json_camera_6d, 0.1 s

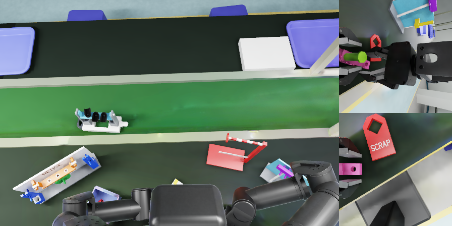R 232 467 1137, 1 37 93, -50 81 -32, 42. L 171 429 1124, 92 28 28, -18 92 -34, 37. Camera 1252, -2 -38 -92
{"right": {"position": [0.232, 0.467, 1.137], "rotation": [0.866, 0.459, -0.196, -0.499, 0.806, -0.317], "gripper": 0.042}, "left": {"position": [0.171, 0.429, 1.124], "rotation": [0.357, -0.264, -0.896, -0.180, 0.922, -0.344], "gripper": 0.037}}

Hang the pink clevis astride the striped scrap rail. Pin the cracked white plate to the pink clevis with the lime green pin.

{"right": {"position": [0.231, 0.471, 1.141], "rotation": [0.867, 0.457, -0.202, -0.499, 0.807, -0.315], "gripper": 0.042}, "left": {"position": [0.176, 0.432, 1.125], "rotation": [0.358, -0.267, -0.895, -0.180, 0.921, -0.346], "gripper": 0.036}}
